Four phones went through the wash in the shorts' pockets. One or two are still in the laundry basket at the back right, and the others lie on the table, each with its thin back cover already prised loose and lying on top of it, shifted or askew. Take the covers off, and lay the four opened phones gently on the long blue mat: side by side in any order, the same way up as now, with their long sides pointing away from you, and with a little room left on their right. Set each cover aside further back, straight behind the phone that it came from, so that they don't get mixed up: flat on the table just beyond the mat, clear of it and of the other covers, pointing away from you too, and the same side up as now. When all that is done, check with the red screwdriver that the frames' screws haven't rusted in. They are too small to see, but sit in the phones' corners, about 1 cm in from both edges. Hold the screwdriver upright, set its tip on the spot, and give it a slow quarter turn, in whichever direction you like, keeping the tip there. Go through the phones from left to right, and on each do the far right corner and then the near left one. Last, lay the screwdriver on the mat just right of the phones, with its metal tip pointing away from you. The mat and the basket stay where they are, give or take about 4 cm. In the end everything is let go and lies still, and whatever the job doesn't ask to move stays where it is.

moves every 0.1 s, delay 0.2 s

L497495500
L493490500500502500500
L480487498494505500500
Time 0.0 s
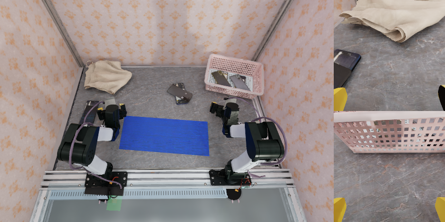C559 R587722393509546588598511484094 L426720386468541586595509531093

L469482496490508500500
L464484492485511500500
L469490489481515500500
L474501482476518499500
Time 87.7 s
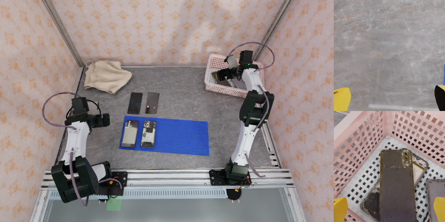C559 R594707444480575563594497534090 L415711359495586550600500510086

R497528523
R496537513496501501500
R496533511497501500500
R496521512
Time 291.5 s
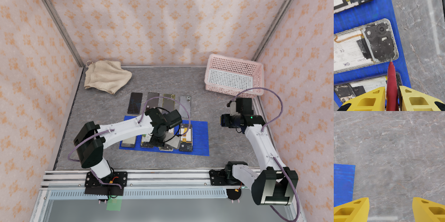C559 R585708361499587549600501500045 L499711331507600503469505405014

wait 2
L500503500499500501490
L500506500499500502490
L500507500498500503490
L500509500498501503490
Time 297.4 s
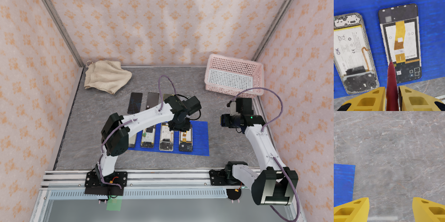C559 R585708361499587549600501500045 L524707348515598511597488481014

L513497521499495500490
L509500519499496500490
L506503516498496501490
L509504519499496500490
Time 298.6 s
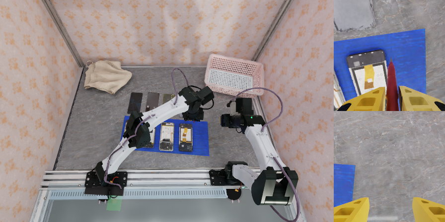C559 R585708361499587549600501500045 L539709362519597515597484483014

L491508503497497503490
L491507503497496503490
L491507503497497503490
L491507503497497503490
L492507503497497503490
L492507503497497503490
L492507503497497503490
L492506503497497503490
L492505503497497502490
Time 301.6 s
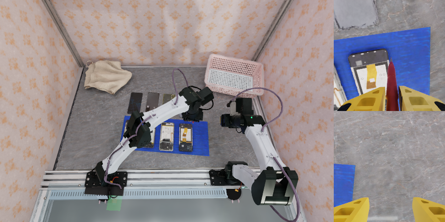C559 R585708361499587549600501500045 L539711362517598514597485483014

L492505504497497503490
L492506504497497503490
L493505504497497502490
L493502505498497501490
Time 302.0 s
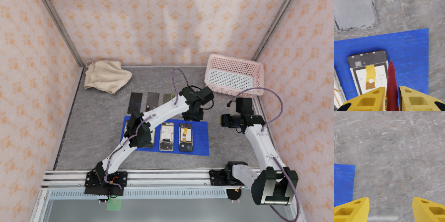C559 R585708361499587549600501500045 L539711362517598514597485483014

L494500505498497501490
L494501505498497501490
L494501505498497501490
L494500505499497501490
L494500505499497501490
L494500505498497501490
L494500504498497501490
L494500504498497501490
L494500504498497501490
L494500504498497501490
L494500505498497501490
L494500505498497501490
L494500505498497501490
L495500505499497501490
L495500505499497501490
L495500504499497501490
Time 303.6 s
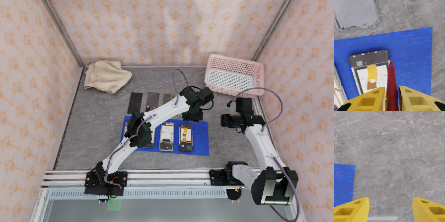C559 R585708361499587549600501500045 L538712362516598513598486484014

L496500503
L496500503
L497500503
L497500503
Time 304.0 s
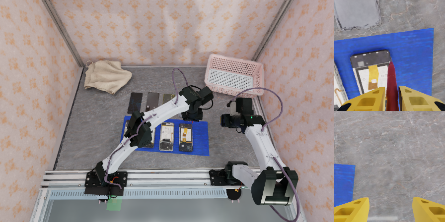C559 R585708361499587549600501500045 L538712362516598513598486484014

L497500503
L497500502
L496503502
L496506502498498501490
L496508502498498502490
L496510503497498502490
L495513503497497503490
L495513503497497503490
L495511502498498503490
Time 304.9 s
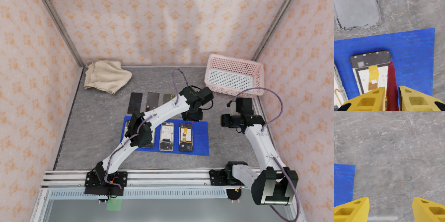C559 R585708361499587549600501500045 L538713362514598512598488484014

L496509502498498502490
L496509502498498502490
L496512501497498503490
L495513501497498503490
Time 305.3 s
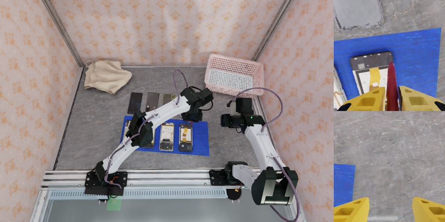C559 R585708361499587549600501500045 L538715362513598511598489484014

L495514501497498503490
L495514501497498503490
L495517501497498504490
L495519501497498504490
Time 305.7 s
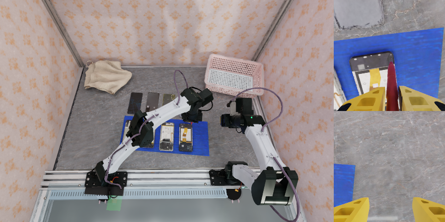C559 R585708361499587549600501500045 L538716362513599511598489485014

L500500500500500500490
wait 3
L499502501500506501490
L499503501501513502490
L499504500502520502490
L499504500503523503490
L500505500503525503490
L499505500503525504490
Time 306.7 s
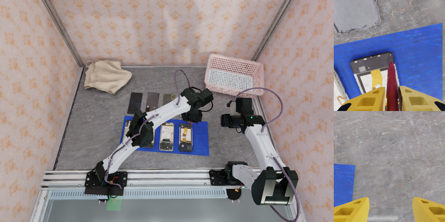C559 R585708361499587549600501500045 L538716362513599511595491471014

L499504501503526503490
L499504501503526503490
L499504501503526503490
L500504500503526503490
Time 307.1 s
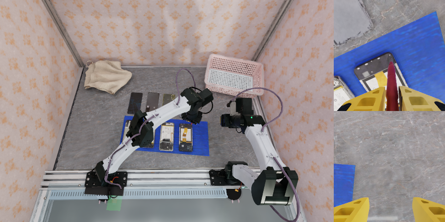C559 R585708361499587549600501500045 L538716363513599511586494450014

L500504500503526503490
L500504500503526503490
L499504501503526503490
L499504501503526503490
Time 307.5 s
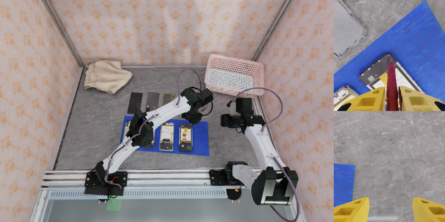C559 R585708361499587549600501500045 L538716363514598510572497431014

L500504500503527503490
L500504500503527503490
L500504500503526503490
L500504500503526503490
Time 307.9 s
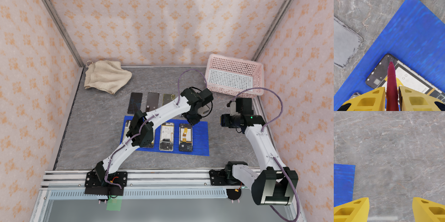C559 R585708361499587549600501500045 L538716363514598510553501415014

L500504500503526503490
L499504500503526503490
L499504501503526503490
L500504500503526503490
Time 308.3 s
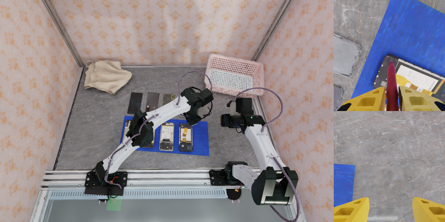C559 R585708361499587549600501500045 L538716363514598510531505405014

L500505500503527503490
L500504500503527503490
L500504500503526503490
L500504500503526503490
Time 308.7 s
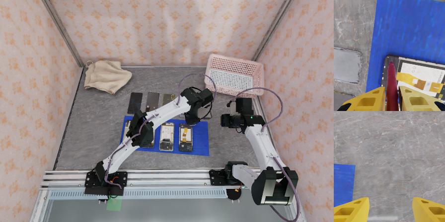C559 R585708361499587549600501500045 L538716363514598509508508401014

L500504500503526503490
L499504500503526503490
L500504500502519503490
L500505500501513502490
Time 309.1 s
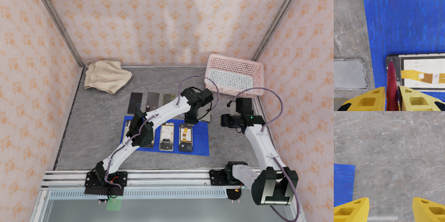C559 R585708361499587549600501500045 L539716363514599509487511402014

L500492500502507499490
L500480501503504496490
L497463492504504494490
L495446483505504491490
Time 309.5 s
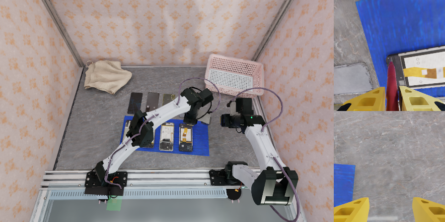C559 R585708361499587549600501500045 L539716363514599509474512404014

L491448470504506493490
L492454460503508494490
L492469453501509497490
L490483453500509499490
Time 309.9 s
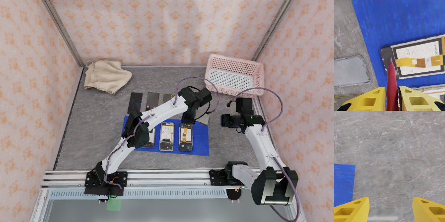C559 R585708361499587549600501500045 L535707357516598509471513405014

L487489457500508499490
L485487460500507498490
L492481474501504495490
L495484479501504495490
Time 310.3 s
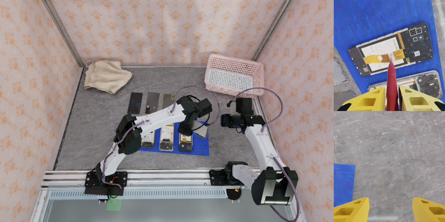C559 R585708361499587549600501500045 L529709342509600504462507408014

L495491482501503497490
L492497480500503499490
L493496480500503499490
L495492484500502497490
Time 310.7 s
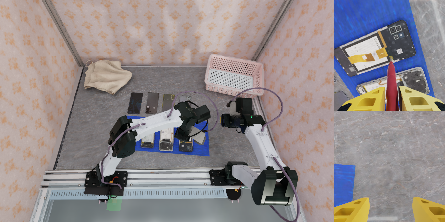C559 R585708361499587549600501500045 L526710336507600502458505409014

L497489488501502496490
L499489492501501496490
L501491494501501496490
L502494495500500497490
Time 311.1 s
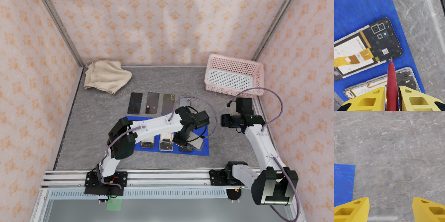C559 R585708361499587549600501500045 L524712332504600501456503410014

L501496495
L501497495500500498490
L501497495
L502495495
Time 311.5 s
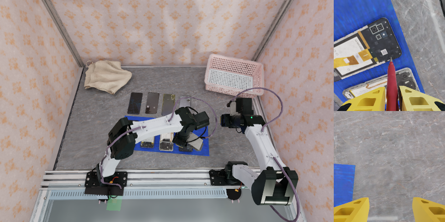C559 R585708361499587549600501500045 L524713332504600501456503410014

L502495495
L502495495
L502495495
L502495495
L501495496
L501495498
L500494499
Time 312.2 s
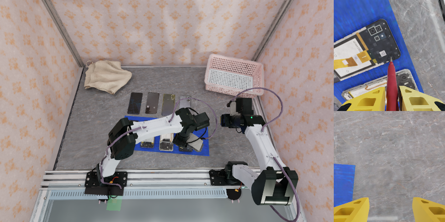C559 R585708361499587549600501500045 L525713331504600501455503411014

L500493500
L500493500
L500493500
L500493500
L500493500
L501493500
L500493500
L500494500
L500495500
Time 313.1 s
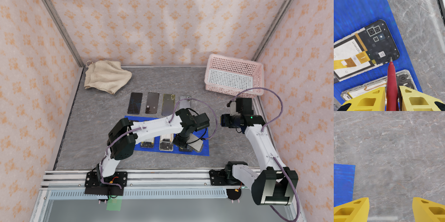C559 R585708361499587549600501500045 L525713331505600501456503410014

L500496499
L500497499
L500497499
L501496500
L501496500
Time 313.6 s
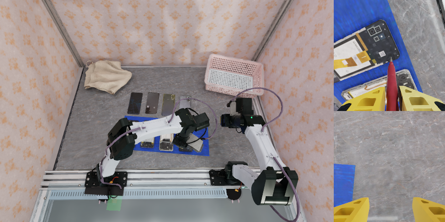C559 R585708361499587549600501500045 L525713331505600501456503410014

L501496500
L501496500
L501499500499500500490
L501502499
L501503499
L501505499499500501490
L500508499498500502490
L500510499498500503490
L500512498498500504490
L500515498497500504490
L500517498497500505490
L499520498497500506490
L499522498497500506490
L499523498496500507490
L499523498496501507490
L499524497496501507490
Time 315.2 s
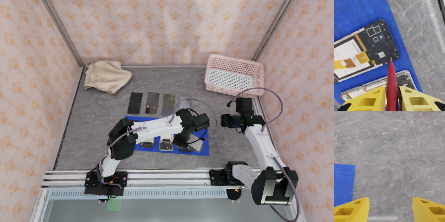C559 R585708361499587549600501500045 L525714331504600501456502410014

L499522498497500507490
L500500500500500500490
hold
hold
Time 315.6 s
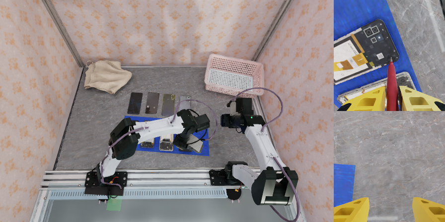C559 R585708361499587549600501500045 L525716331502600500456501410014

hold
L500502500500493501490
L500503500500486501490
L500503500499480501490
L500504499499477501490
L500504500499476501490
L500504500499475501490
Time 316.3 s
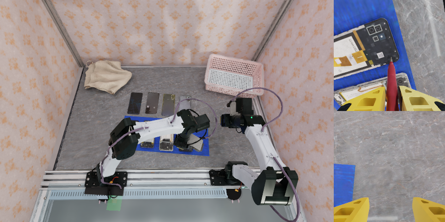C559 R585708361499587549600501500045 L524716331502600500470501405014

L500504500499475501490
L500504500499475501490
L500504500499474501490
L500504500499474501490
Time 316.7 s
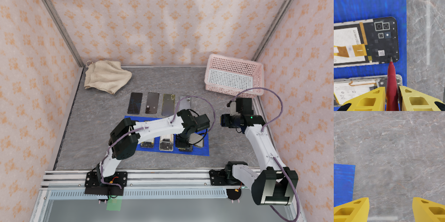C559 R585708361499587549600501500045 L524716331502600501493501400014

L500504500499474501490
L500504500499474501490
L500504500499474501490
L500504500499474501490
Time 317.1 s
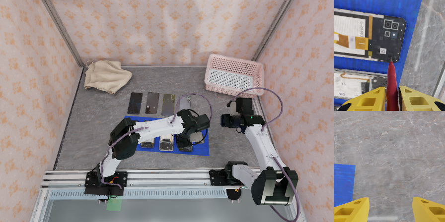C559 R585708361499587549600501500045 L524716331502600501514501401014

L500504500499474501490
L500504500499474501490
L500504500499474501490
L500504500499474501490
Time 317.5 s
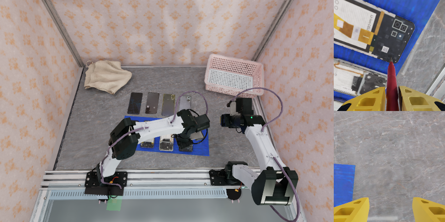C559 R585708361499587549600501500045 L524716331502600502540501408014

L500504500499474501490
L500504500499474501490
L500504500499474501490
L500504500499474501490
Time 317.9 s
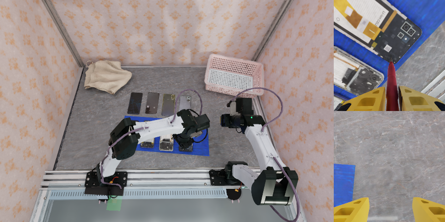C559 R585708361499587549600501500045 L524716331502600502561501421014

L500504500499474501490
L500504500499474501490
L500504500499474501490
L500504500499474501490
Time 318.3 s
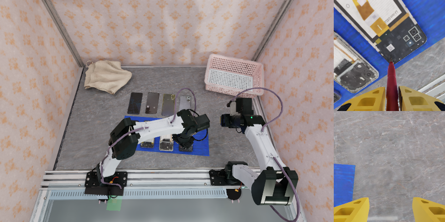C559 R585708361499587549600501500045 L523716331501600503579501438014

L500504500499474501490
L500504501499475501490
L500504501500482501490
L500504501500488501490
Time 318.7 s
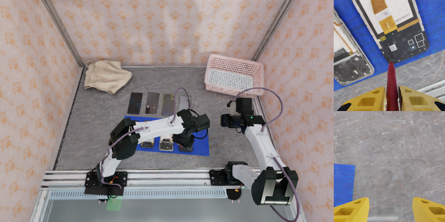C559 R585708361499587549600501500045 L523716330501600503591500459014

L500495501501494499490
L500486501502497496490
L500477501503498494490
L500469501503499492490
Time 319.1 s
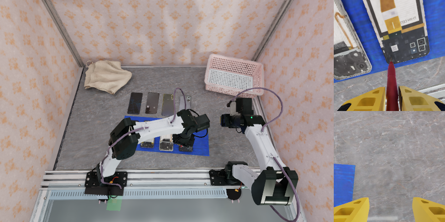C559 R585708361499587549600501500045 L523716330501600503595500467014

L500478501502499494490
L500492501
L500504501500500501490
L500508501499500503490
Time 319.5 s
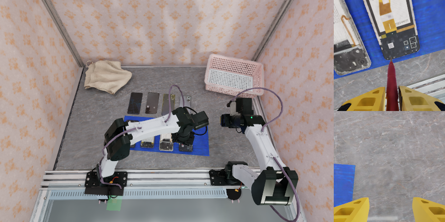C559 R585708361499587549600501500045 L523708330508600505595494468014

L500508501
L500507501
L500507501
L500507501
L500507501
L500507501
L500507501
L500507501
L500505501
L500502501
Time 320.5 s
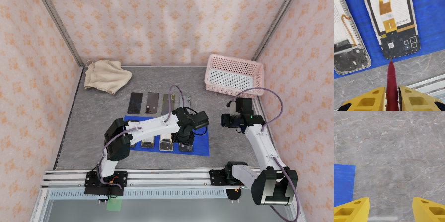C559 R585708361499587549600501500045 L523710330506600505595495468014

L500502501
L500502501
L500502501
L500502501
L500502501
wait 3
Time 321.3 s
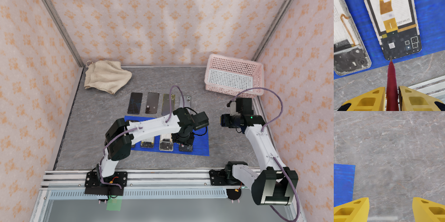C559 R585708361499587549600501500045 L523711330506600505595496468014

L500498501
hold
hold
hold
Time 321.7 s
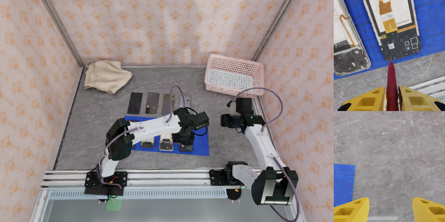C559 R585708361499587549600501500045 L524710330506600505595496468014

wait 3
L500489501503499497490
L502477502506499494490
L507472506513498492490
L512468510520498489490
L519475515527497488490
L526484521531496487490
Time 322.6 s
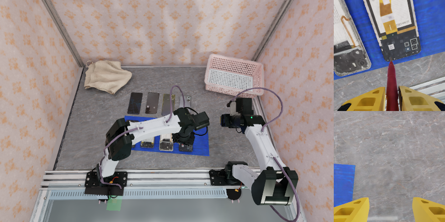C559 R585708361499587549600501500045 L524709331506599509595498468014

L529501527533494488490
L531512530534494490490
L533510531534493489490
L535508531535493488490
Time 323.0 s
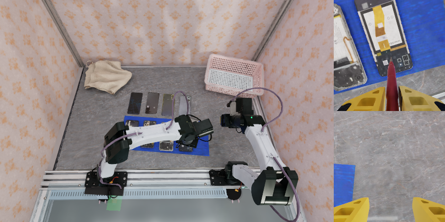C559 R585708361499587549600501500045 L530710334511594534595500468014

L534508529534493488490
L532506528535493487490
L531503527535493486490
L530500525535492486490
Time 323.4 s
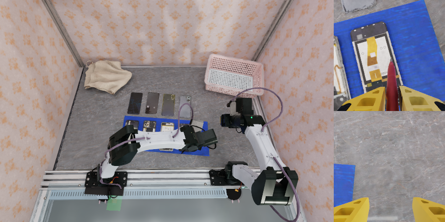C559 R585708361499587549600501500045 L538715340515580558596503471014

L530498524535492486490
L529498523535492486490
L525500520533492487490
L521501517529492488490
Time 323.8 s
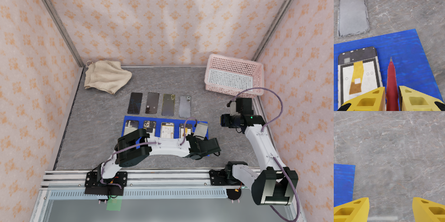C559 R585708361499587549600501500045 L546720345517560578597503476014

L517499513525492489490
L513495510521493490490
L508494507516494492490
L505493505513495493490
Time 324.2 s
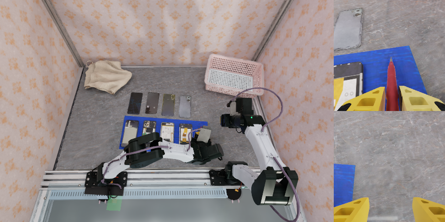C559 R585708361499587549600501500045 L551725350516542589598502481014

L503494503511496494490
L503497502510496494490
L502500501509496495490
L500502500509496496490
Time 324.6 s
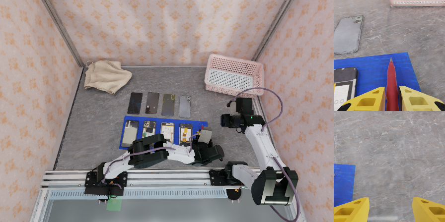C559 R585708361499587549600501500045 L553726351516535592599501483014

L500499499508497496490
L500494498507497496490
L499492498506497496490
L498493498505497496490
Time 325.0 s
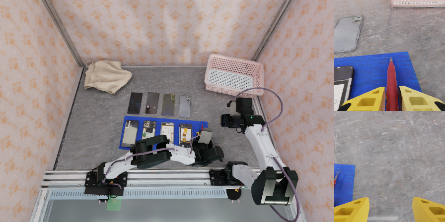C559 R585708361499587549600501500045 L553729352515532593599501484014

L498493498505497496490
L498493498505497496490
L498494498505497496490
L498494498505498496490
L499494498505498496490
L498494498505498496490
L498495498505498497490
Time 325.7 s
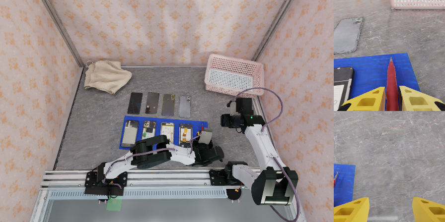C559 R585708361499587549600501500045 L554728352515531594599500484014

L497495498504497497490
L497496498504497498490
L497496498504497498490
L497495498504497498490
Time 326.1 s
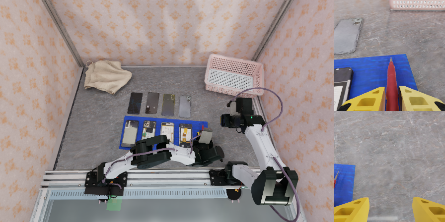C559 R585708361499587549600501500045 L554728352515531594599500484014

L497496498504497498490
L497496498504497498490
L497496498504497498490
L497495498504498498490
L497496498504497498490
L497496498504498498490
L497497498504498498490
L498497498503498498490
L498497498503498497490
